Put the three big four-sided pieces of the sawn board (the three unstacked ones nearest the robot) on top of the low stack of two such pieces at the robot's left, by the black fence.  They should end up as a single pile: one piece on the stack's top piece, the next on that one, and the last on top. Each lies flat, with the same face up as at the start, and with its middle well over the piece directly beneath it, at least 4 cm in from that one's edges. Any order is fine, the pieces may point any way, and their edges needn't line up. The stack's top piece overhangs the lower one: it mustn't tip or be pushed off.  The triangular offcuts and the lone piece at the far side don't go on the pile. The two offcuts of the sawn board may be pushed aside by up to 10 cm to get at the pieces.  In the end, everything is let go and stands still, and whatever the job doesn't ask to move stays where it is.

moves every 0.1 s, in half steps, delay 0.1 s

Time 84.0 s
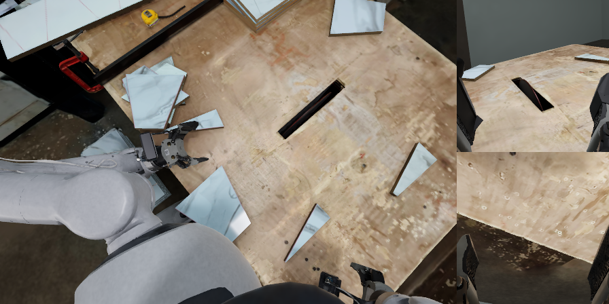C576 R583657198510599496530501595095e538540159 L484642292589460520530521407092e378610255

L464528471557488518500e501500438
L461536466560490521500e504500435
L461544460560492524500e507500435
L461552454559496525500e510500435
L461558451556498525500e514500436
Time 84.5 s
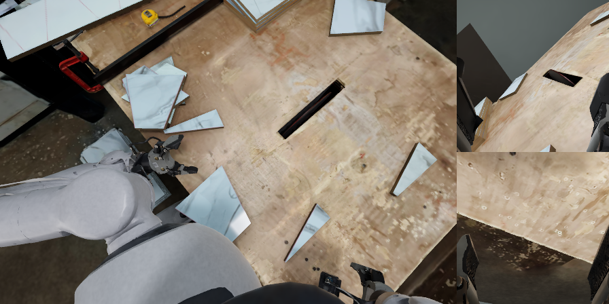C576 R583657198510599496530501595095e538540159 L476650282595469507528570434092e379610240

L458564449553500528500e517500436
L456570444549504530500e520500436
L455572443546506530500e521500440
L453574445542508529500e521502446
L453572445535510527500e523502450
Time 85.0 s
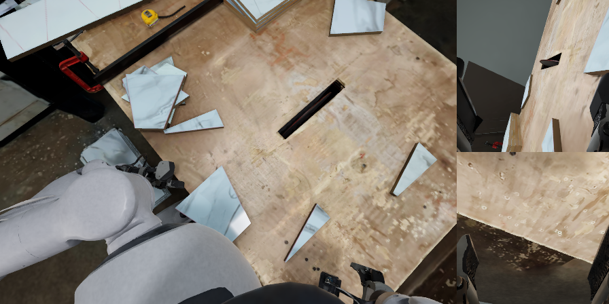C576 R583657198510599496530501595095e538540159 L465666267600493493505596473092e383610225

L452570446530510526500e523502453
L455564449526510525500e523500458
L459558453522510524500e520500464
L462548458517510519500e518500470
L467538465513508515500e515500476
